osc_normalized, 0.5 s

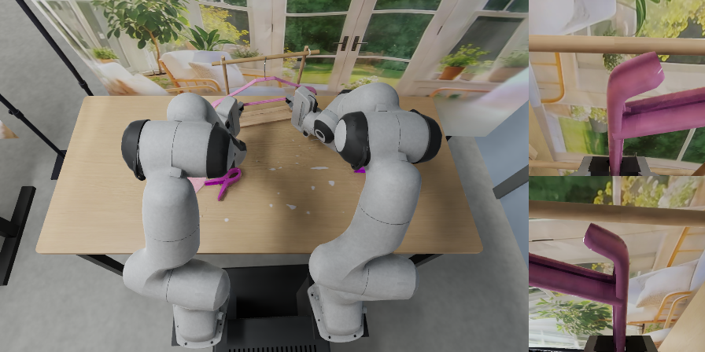R 663 -105 200, 75 66 2, 2 0 -100, 6. L 634 76 201, 84 -55 2, -2 0 100, 6. Camera -143 22 1154, 45 -2 -89, -4 -100 0

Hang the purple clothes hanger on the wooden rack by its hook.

[0.168, 0.035, -0.065, -0.006, 0.002, -0.008, 0.98, 0.173, 0.038, -0.066, -0.002, 0.001, -0.015, 1.00]
